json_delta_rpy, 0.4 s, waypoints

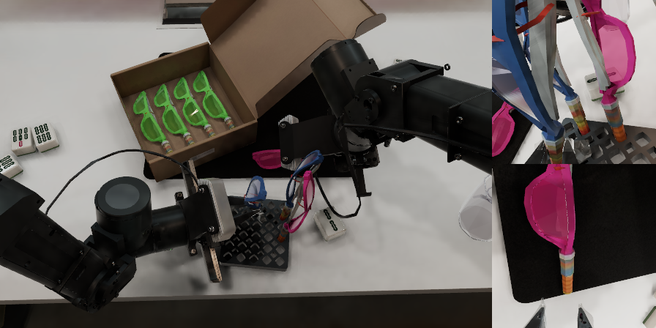R 430 -159 61, 40 -10 -91, 92 10 39, 22. L 326 -6 51, 32 -92 -20, -92 -25 -31, 10. Camera 72 3 603, 51 -1 -86, -1 -100 0

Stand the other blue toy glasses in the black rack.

{"right": {"position": {"x": 0.0, "y": 0.0, "z": -0.2}, "rotation": {"roll": 0.0, "pitch": -0.1, "yaw": -0.1}, "grip": 0.23}, "left": {"position": {"x": -2.9, "y": -3.1, "z": -13.0}, "grip": 0.00}}
